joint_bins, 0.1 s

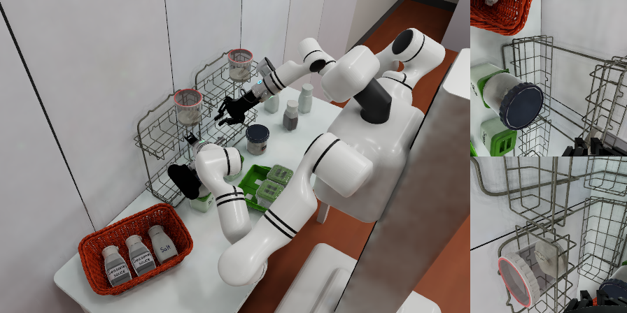R joints 42 114 -104 -115 28 80 131, 415 37 292, 58 54 -61, -70 -6 -71, 13. L joints -10 -78 92 125 -60 -61 -121, 408 168 295, 65 -46 -60, 69 3 72, 13. Camera -144 757 1102, 39 -56 -73, -82 -58 1

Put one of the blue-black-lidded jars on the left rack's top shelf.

130 128 116 137 125 115 135 56 140 127 128 124 124 137 140 58
